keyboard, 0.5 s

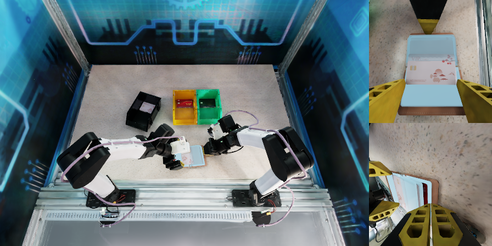R 101 924 376, -65 76 -5, 75 65 14, 0. L -13 909 356, 62 78 8, 12 0 -99, 84. Camera 942, 0 87 50, 100 -1 0

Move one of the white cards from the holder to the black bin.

R> a1 r1 w1 L> a5 r11 s1 x5
